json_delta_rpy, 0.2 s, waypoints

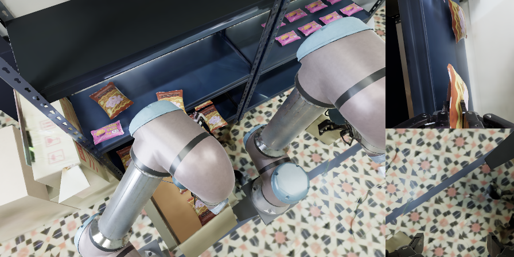R 76 -660 595, 1 -1 -100, 55 83 0, 87. L 492 -97 615, 93 0 -36, 35 -13 93, 16. Camera 9 74 1481, 39 -22 -89, -49 -87 0

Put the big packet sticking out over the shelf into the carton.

{"right": {"position": {"x": 0.9, "y": 0.7, "z": 0.6}, "rotation": {"roll": 0.3, "pitch": 0.1, "yaw": -0.1}, "grip": 0.99}, "left": {"position": {"x": -0.4, "y": -2.0, "z": 2.8}, "rotation": {"roll": -0.4, "pitch": 0.0, "yaw": 0.5}, "grip": 0.00}}
